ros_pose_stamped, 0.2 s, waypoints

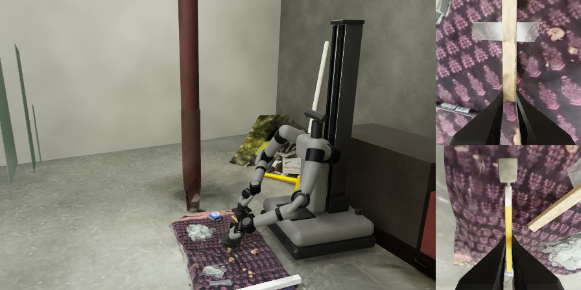R 369 -126 66, 5 -16 -99, 94 34 -1, 8. L 490 62 24, 2 -43 -90, -92 35 -18, 18. Camera 967 1696 1116, -24 -93 -29, -97 25 0
right_pose: {position: {x: 0.3686, y: -0.1265, z: 0.0664}, orientation: {x: 0.573, y: 0.815, z: -0.051, w: 0.065}}
right_gripper: {position: 0.0077}
left_pose: {position: {x: 0.4897, y: 0.0622, z: 0.0235}, orientation: {x: 0.538, y: -0.814, z: 0.187, w: 0.114}}
left_gripper: {position: 0.0183}

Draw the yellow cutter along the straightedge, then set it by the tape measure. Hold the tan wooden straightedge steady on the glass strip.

right_pose: {position: {x: 0.3826, y: -0.1144, z: 0.0591}, orientation: {x: 0.788, y: 0.606, z: -0.086, w: 0.064}}
right_gripper: {position: 0.0000}
left_pose: {position: {x: 0.4885, y: 0.0636, z: 0.0205}, orientation: {x: 0.542, y: -0.813, z: 0.180, w: 0.112}}
left_gripper: {position: 0.0000}
